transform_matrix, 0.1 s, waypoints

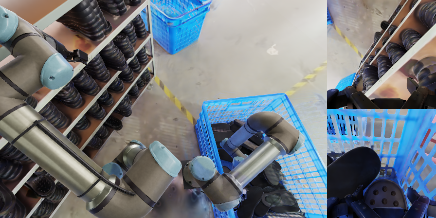R -182 -476 159, -78 13 -62, 9 99 9, 88. L 378 282 963, 48 0 -88, 0 100 0, 88. Camera -117 -40 1452, 47 -2 -88, -8 -100 -2
right matrix: -0.624 0.089 -0.777 -0.182 -0.018 0.992 0.128 -0.476 0.781 0.093 -0.617 0.159; gripper: 0.088
left matrix: -0.877 0.000 0.480 0.378 0.000 1.000 0.000 0.282 -0.480 0.000 -0.877 0.963; gripper: 0.088

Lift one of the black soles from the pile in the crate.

right matrix: -0.598 0.073 -0.798 -0.184 0.040 0.997 0.061 -0.476 0.800 0.005 -0.600 0.153
